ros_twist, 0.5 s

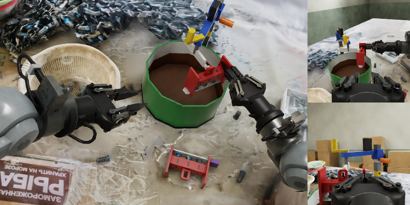R 575 -130 183, 91 42 1, 42 -91 0, 5. L 422 102 246, 46 -78 -42, -86 -50 -2, 31. Camera 9 197 851, 55 -17 -82, -9 -99 14

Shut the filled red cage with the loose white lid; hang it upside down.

right_twist: {linear: {x: 0.017, y: 0.007, z: -0.001}, angular: {x: 0.00, y: 0.00, z: 0.00}}
right_gripper: {position: 0.000}
left_twist: {linear: {x: 0.000, y: 0.000, z: 0.000}, angular: {x: 0.00, y: 0.00, z: 0.00}}
left_gripper: {position: 0.032}
